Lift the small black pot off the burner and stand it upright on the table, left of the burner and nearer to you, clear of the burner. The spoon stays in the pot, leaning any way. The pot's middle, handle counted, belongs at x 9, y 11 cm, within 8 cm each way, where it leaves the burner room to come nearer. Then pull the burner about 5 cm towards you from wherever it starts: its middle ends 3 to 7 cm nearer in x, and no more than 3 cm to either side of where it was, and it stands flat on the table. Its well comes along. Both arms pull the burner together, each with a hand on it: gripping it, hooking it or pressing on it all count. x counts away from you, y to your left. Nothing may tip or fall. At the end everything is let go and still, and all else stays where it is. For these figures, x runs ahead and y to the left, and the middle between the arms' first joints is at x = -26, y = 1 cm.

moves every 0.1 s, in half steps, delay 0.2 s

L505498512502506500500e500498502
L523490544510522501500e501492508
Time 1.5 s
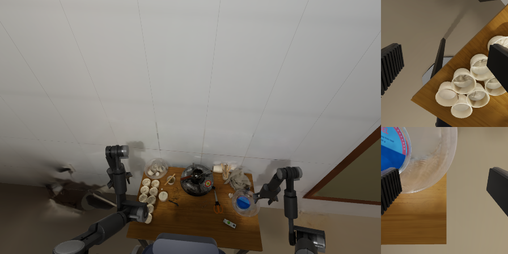C547 R616801368500600497600500492075e637768314 L404790385498600494580505560075e424765341

L550480583518542503500e499484516
L582470610522560502500e498474524
L619462624524574504500e498466530
L655458623526584504500e501460534
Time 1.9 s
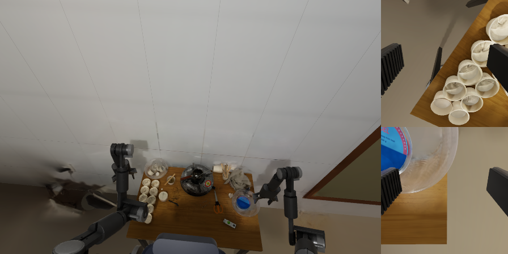C547 R616801368500600496600500492075e637768314 L414786400498600506594500535075e423762344

L684462603526590502500e501458534
L704474571520592503500e501454534
L711490536514588503500e503450534
L703506503510582501500e504450532
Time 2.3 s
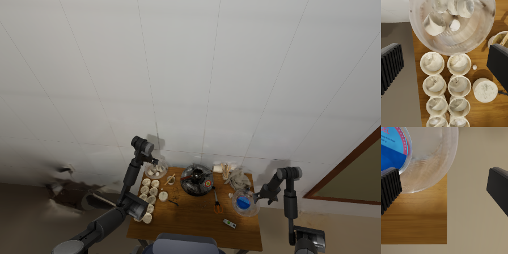C547 R616801368500600497600500492075e637768314 L447780420505598521598500479075e423755350

L681524475504576502500e506454528
L651536457500566502500e506454524
L619540451498552502500e505460520
L587540453496540502500e507466516
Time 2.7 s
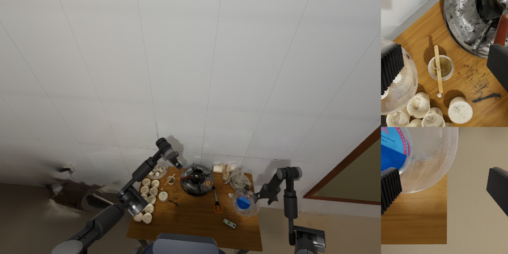C547 R616801368500600497600500492075e637768314 L487783419518596519569501427075e424746355

L559532464496528502500e507472512
L533518480498514502500e505482508
L514504493e504492502
L506498500
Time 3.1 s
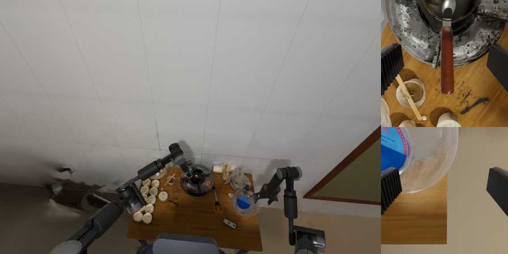C547 R616801368500600497600500492075e637768314 L504791410521597511548500412075e424740358

L504498500
L504498500
L506498500
L506498500
hold
L502510500498502504483
L500524500495502508483
L500528498493500511487
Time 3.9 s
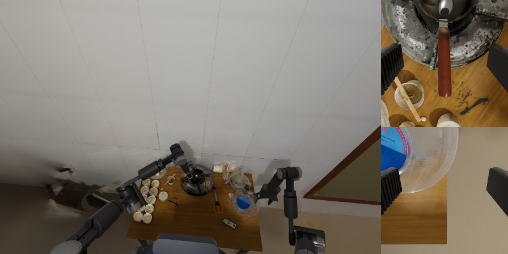C547 R616801368500600497600500492075e637768314 L504792410520597511547500412073e425739359

L502526498493500513500
L504516500497500508500
L504516500496500506485
L500526498495502510485
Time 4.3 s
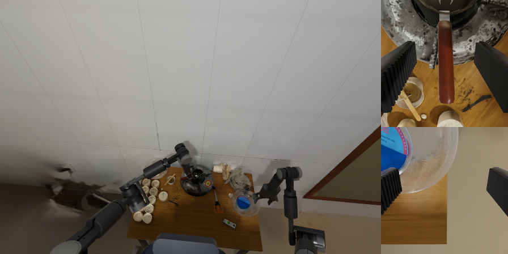C547 R616801368500600497600500492075e637768314 L504798410513599506546499411055e430735359

L500528498495500512489
L504526498495500510500
L504516498494502506500
L504504500498500504461
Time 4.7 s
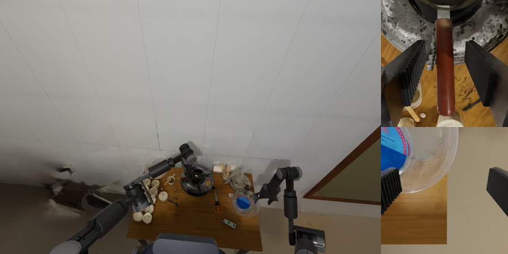C547 R616801368500600497600500492075e637768314 L504803410506600502546499411038e436732358

L502500500500500502461
L502500500500500500472
L502500500500500500485
L500500500500500500485
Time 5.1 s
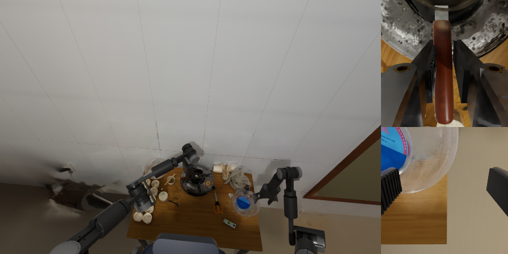C547 R616801368500600497600500492075e637768314 L504804409503600501545499411015e440730358

L500500500500500500485
L500488500
L500476500
L500470502
L502474502
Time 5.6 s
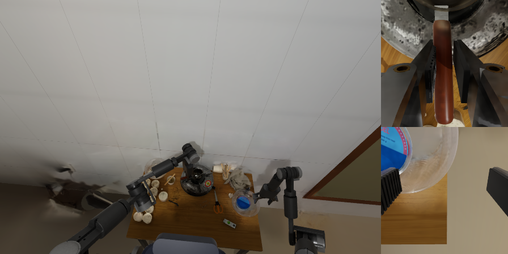C547 R616801368500600497600500492075e637768314 L504802410503600501545500411015e440729358

L500474498
L497472492
L495472490
L495474490
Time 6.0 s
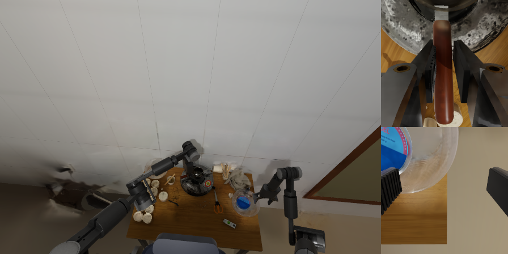C547 R616801368500600497600500492075e637768314 L504797409503600501545500411015e440727358

L495474492
L495474492
L498486496
L500496500
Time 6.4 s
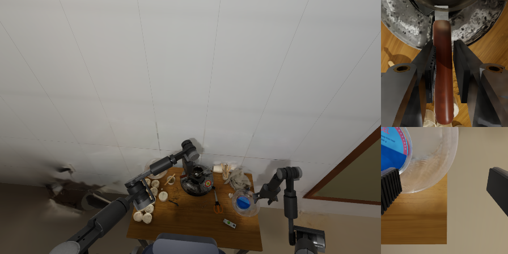C547 R616801368500600497600500492075e637768314 L503791406503600501545500411015e438727359

hold
hold
L498500496500502500490e494506500
L497504484500510500490e490518499
L493510466498520500490e484532497
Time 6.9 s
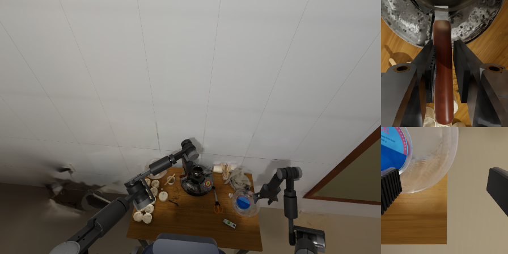C547 R616801368500600497600500492075e637768314 L503791406503600501545500411015e437727359

L488514451498528500490e479546493
L483516437498534500490e473556490
L478520425498540500490e469564486
L470520418500542500490e466568480
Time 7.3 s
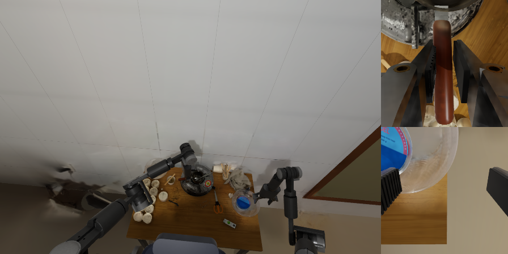C547 R616801368500600497600500492075e637768314 L501792398503600500530499405015e434734358

L463520412500544500490e464572477
L459518411498544500490e466570472
L455516413500542500490e468566470
L456512419500540498490e468562470
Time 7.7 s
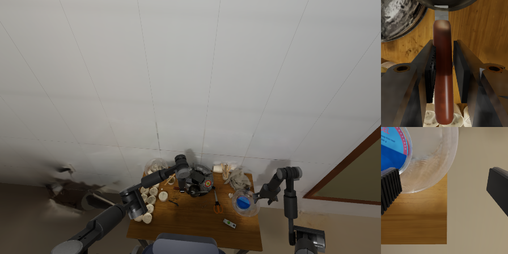C547 R616801368500600497600500492075e637768314 L494795379502600498494499400015e427748354

L457510429500536498490e470554470
L462508441500528498490e474544474
L471506454500522498490e480532479
L482504473500512498490e487520487
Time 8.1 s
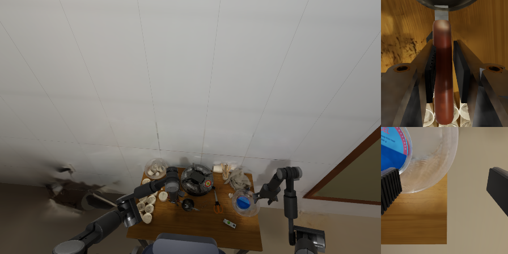C547 R616801368500600497600500492075e637768314 L485797364503600499468499405015e421759348

L493502488e496508494
hold
hold
hold
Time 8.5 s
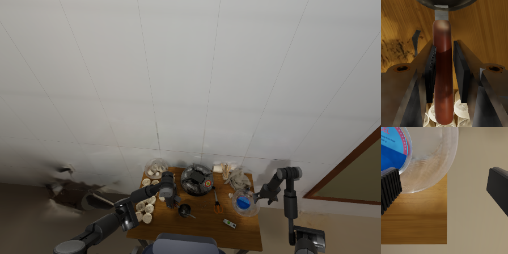C547 R616801368500600497600500492075e637768314 L483797361504600498463500407015e419762346

hold
L500514500
L500524500
L500530500
L498530500
L498530498
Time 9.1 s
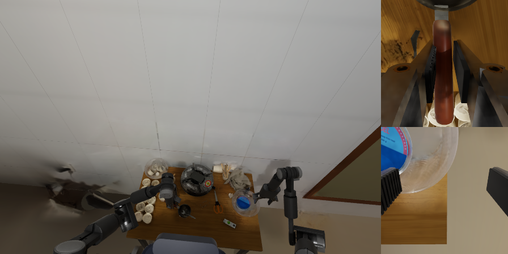C547 R616801368500600497600500492075e637768314 L483800361504600499463500407015e418764345

L500530498e501522482
L500524498e507522479
L500526496
L500528498
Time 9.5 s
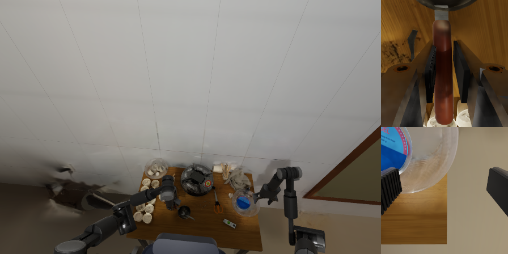C547 R616801368500600497600500492075e637768314 L482806361503600499463500407015e416767343

L500528500
L498530498
L498530498e504522478
L498530498e508524473
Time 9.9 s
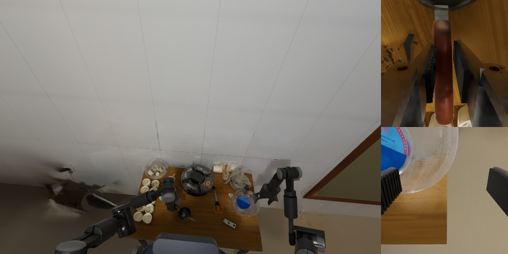C547 R616801368500600497600500492075e637768314 L483811361504600499463500407015e416770340

L504524496
L502518498
L500516498
L500508500500500500526e507510489
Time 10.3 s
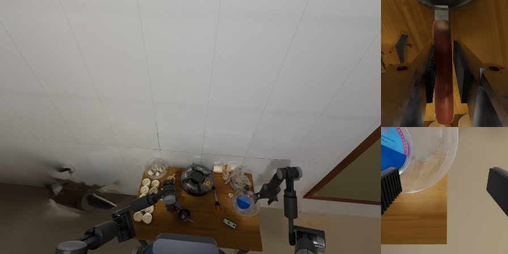C547 R616801368500600497600500492075e637768314 L482817361503600498463500407015e416773337

L500502500500500500526e509508489
L504500498500500500524
L500500498500502500507
hold
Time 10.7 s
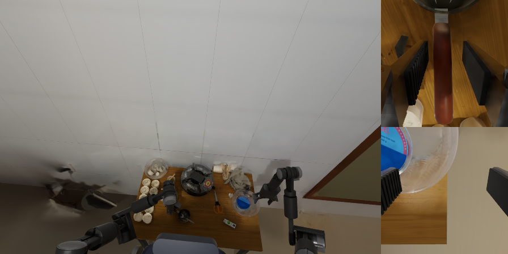C547 R616801368500600497600500492075e637768314 L482818361503600499463500407036e416775335

hold
hold
L500488500
L500476500
L502470500
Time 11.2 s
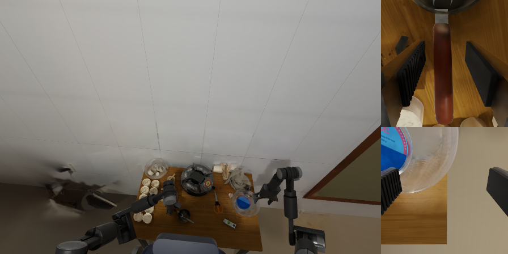C547 R616801368500600497600500492075e637768314 L482818361503600499462500407039e416774335

L502470502
L502470502
L502470502
L502470500
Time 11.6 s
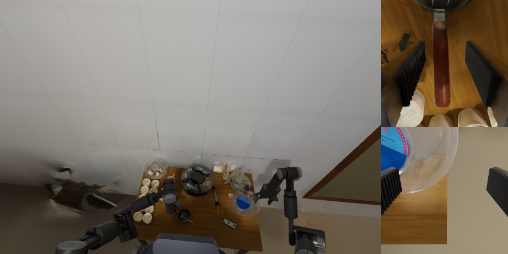C547 R616801368500600497600500492075e637768314 L482812361503600498462500407039e419773337

L502472500
L502484502
L502494502
hold
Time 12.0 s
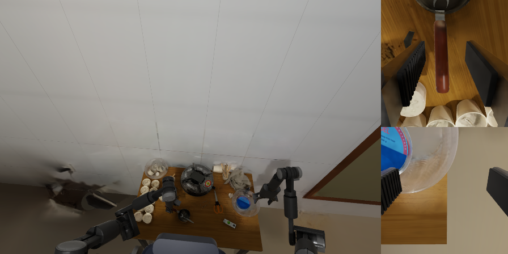C547 R616801368500600497600500492075e637768314 L482808361503600499462500407039e420771338

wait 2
L507500512500494498500e500496504
L521500545499480492500e499486512
L536500586499464486500e496476524
L545496623499450480500e494464533
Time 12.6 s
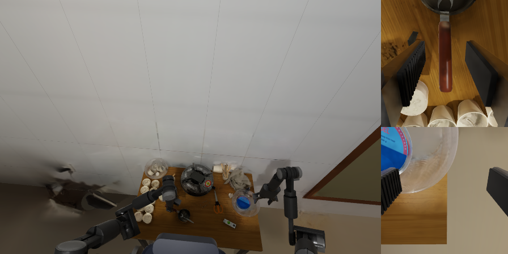C547 R616801368500600497600500492075e637768314 L484807363505600499466500406039e420770339

L543490649500442476500e491458537
L534482660500442474500e491458535
L521478653500448474500e492460531
L511478626498458478500e492466525
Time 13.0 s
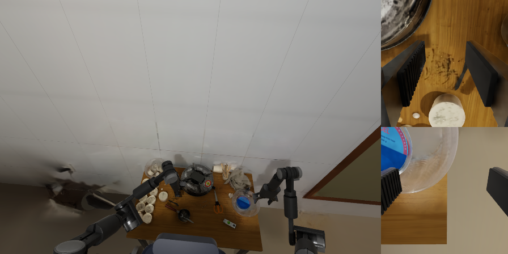C547 R616801368500600497600500492075e637768314 L494806389521598503502502400039e420763345

L502486578499474486500e495478516
L498492530500490496500e496492506
L498498506
hold
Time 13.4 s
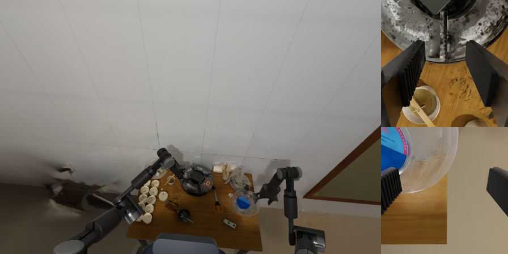C547 R616801368500600497600500492075e637768314 L496802411533594509528500404039e419757350

hold
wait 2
R479508512502498500500e486504505
R421524538506492502500e449512516
R344538566512484503500e402518527
